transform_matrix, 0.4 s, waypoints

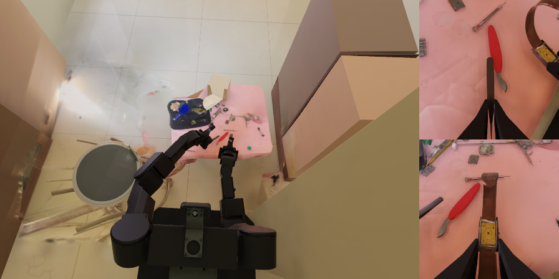R 522 -141 40, 73 -9 -68, -13 -99 -2, 23. L 560 -35 45, 29 -53 -80, -76 -63 15, 7. Camera -5 -33 1332, 41 0 -91, 5 -100 2
right matrix: 0.668 -0.133 0.732 0.522 -0.102 -0.991 -0.087 -0.141 0.737 -0.017 -0.675 0.040; gripper: 0.023
left matrix: 0.582 -0.760 0.289 0.560 -0.563 -0.633 -0.532 -0.035 0.587 0.147 -0.796 0.045; gripper: 0.007

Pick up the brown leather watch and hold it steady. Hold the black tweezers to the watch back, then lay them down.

right matrix: 0.662 -0.203 0.722 0.518 -0.151 -0.979 -0.137 -0.134 0.734 -0.018 -0.679 0.024; gripper: 0.000
left matrix: 0.525 -0.783 0.334 0.557 -0.608 -0.620 -0.496 -0.027 0.595 0.057 -0.802 0.019; gripper: 0.000
